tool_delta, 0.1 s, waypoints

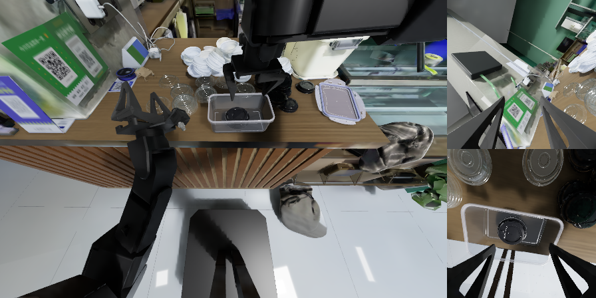R 70 233 317, -2 99 11, 98 0 21, 93. L -188 181 252, -23 -46 85, 38 77 52, 60. Base. Camera 338, -1 87 50, 100 1 0

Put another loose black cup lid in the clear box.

R514533503499499505501 L500500500500499500501 B500500500
